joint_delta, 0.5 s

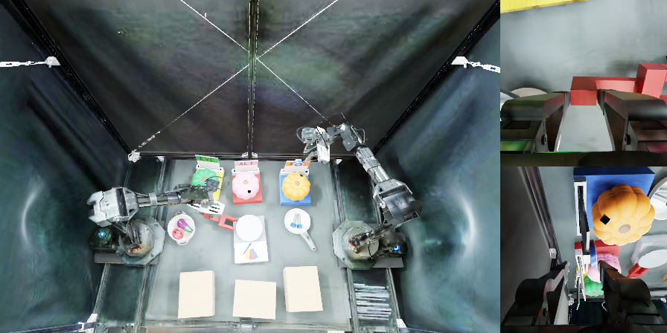R joints -71 0 7 31 75 -76, 329 -237 232, -3 51 -86, -100 0 4, 35. L joints 22 1 30 1 60 -56, 111 186 76, 0 5 -100, -24 -97 -5, 26. Camera -227 4 1244, 44 0 -90, 1 -100 1

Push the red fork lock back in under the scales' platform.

R500500500500500500501 L486524474498494494484
